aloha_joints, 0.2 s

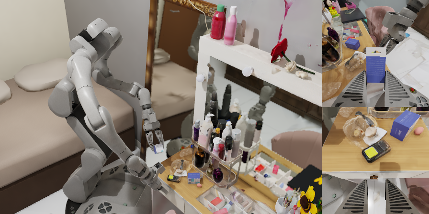R joints 17 -48 -133 -74 65 5 11, 458 -201 89, 25 43 -87, 87 -50 1, 49. L joints 81 3 18 -127 42 40 -48, 358 -21 228, 46 -51 -72, -77 -63 -4, 51. Camera 904 -1463 1579, -28 78 -56, 94 34 0
[1.421, 0.047, 0.314, -2.214, 0.733, 0.699, -0.843, 0.43, 0.291, -0.842, -2.328, -1.298, 1.130, 0.080, 0.194, 0.41]

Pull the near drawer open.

[1.421, 0.047, 0.314, -2.214, 0.733, 0.699, -0.843, 0.41, 0.244, -0.793, -2.309, -1.228, 1.144, 0.097, 0.210, 0.41]
